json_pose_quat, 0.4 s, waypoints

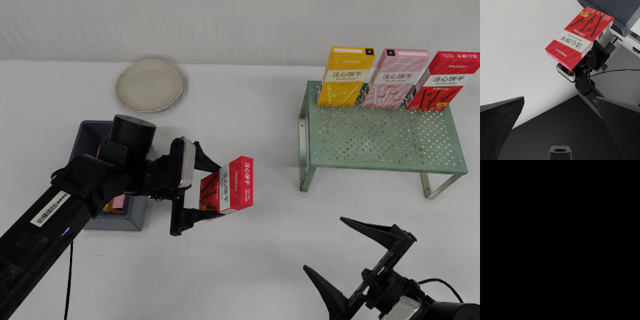R 200 -127 274, 55 82 14, -65 53 -54, 88. L 308 44 213, 8 -85 -51, 99 2 12, 73. Camera 62 -6 784, 48 3 -88, 4 -100 -1
{"right": {"position": [0.200, -0.127, 0.274], "rotation": [0.739, -0.460, 0.468, 0.152], "gripper": 0.088}, "left": {"position": [0.308, 0.044, 0.213], "rotation": [0.387, 0.630, 0.600, -0.305], "gripper": 0.073}}

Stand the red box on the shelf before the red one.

{"right": {"position": [0.204, -0.124, 0.280], "rotation": [0.746, -0.457, 0.464, 0.142]}, "left": {"position": [0.285, -0.028, 0.231], "rotation": [0.431, 0.748, 0.367, -0.347], "gripper": 0.067}}
